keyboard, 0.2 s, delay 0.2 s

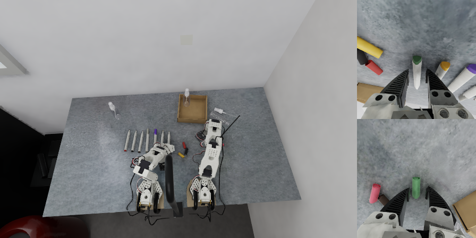R 137 876 382, -1 100 3, -61 -3 79, 24. L -68 875 315, 16 90 40, -98 17 0, 24. Camera 891, -2 88 48, 100 2 0

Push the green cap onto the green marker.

R> r1 w1 x24 L> d1 r2 x24
